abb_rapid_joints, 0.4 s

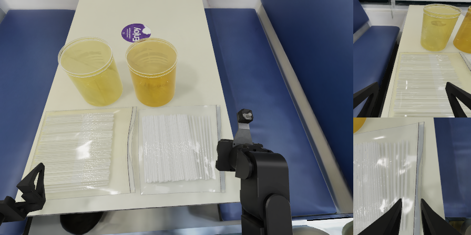R joints -17 5 -3 -93 -12 -4 78, 493 -235 65, 53 9 -84, -6 -99 -15, 27. L joints -2 -5 3 112 6 1 -42, 444 235 133, 93 1 -37, 2 -100 2, 99. Camera 325 -78 547, 49 -6 -87, -7 -100 4
T_ROB_R: MoveAbsJ [-16.9,5.0,-2.9,-92.6,-11.7,-3.6,78.1], vmax, fine, tool0;
T_ROB_R: g_MoveTo 27.3;
T_ROB_L: MoveAbsJ [-2.0,-4.6,2.6,112.0,6.0,0.9,-41.7], vmax, fine, tool0;
T_ROB_L: g_MoveTo 98.9;

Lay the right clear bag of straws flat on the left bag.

T_ROB_R: MoveAbsJ [-22.0,6.4,-2.4,-84.7,-13.8,-5.0,82.1], vmax, fine, tool0;
T_ROB_R: g_MoveTo 28.1;
T_ROB_L: MoveAbsJ [-2.0,-4.5,2.5,111.6,5.8,0.9,-41.4], vmax, fine, tool0;
